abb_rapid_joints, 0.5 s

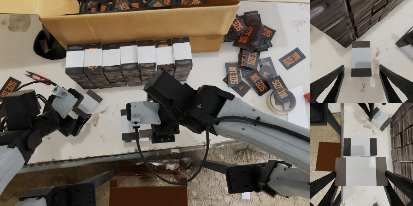R joints 51 94 66 -38 -18 -35, 200 13 116, 1 49 -87, 100 -1 0, 89. L joints 0 74 28 -15 24 36, 270 240 52, 44 -41 -80, -68 -73 0, 79. Camera 115 10 707, 22 -2 -97, -11 -99 0
T_ROB_R: MoveAbsJ [50.7,94.2,65.7,-38.0,-17.7,-35.3], vmax, fine, tool0;
T_ROB_R: g_MoveTo 88.8;
T_ROB_L: MoveAbsJ [-0.4,73.6,27.9,-15.2,23.9,36.0], vmax, fine, tool0;
T_ROB_L: g_MoveTo 79.2;

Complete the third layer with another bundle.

T_ROB_R: MoveAbsJ [51.1,95.7,63.1,-33.8,-17.7,-35.0], vmax, fine, tool0;
T_ROB_R: g_MoveTo 74.9;
T_ROB_L: MoveAbsJ [-2.4,79.5,26.3,-6.3,23.4,35.0], vmax, fine, tool0;
T_ROB_L: g_MoveTo 80.3;
